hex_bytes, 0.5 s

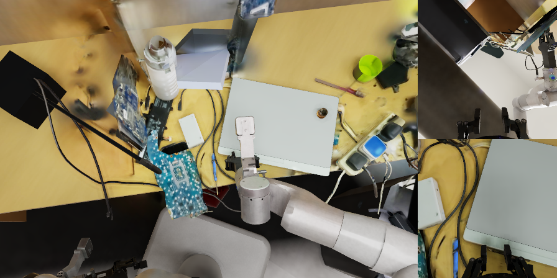R 84 941 181, -4 85 53, 100 0 8, 26. L -170 948 -115, 95 19 23, -4 -67 74, 33. Camera 1000, 0 97 24, 100 0 0

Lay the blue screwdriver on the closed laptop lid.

79661080F8048027F8A12800800800800800800833
